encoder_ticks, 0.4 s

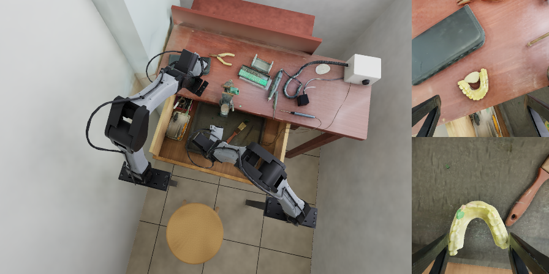R joints 66 136 75 -17 20 57, 228 58 -98, 39 4 -92, 11 -99 0, 65. L joints -14 107 75 -28 0 10, 441 204 95, 48 -12 -87, -37 -92 -8, 98. Camera -6 45 962, 24 6 -97, 23 -97 0
2796,3599,2899,1860,2274,2700,65,1894,3264,2896,1724,2048,2157,98

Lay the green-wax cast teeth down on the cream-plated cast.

2789,3416,2787,1879,2191,2724,59,1877,3138,2738,1873,2101,2286,98
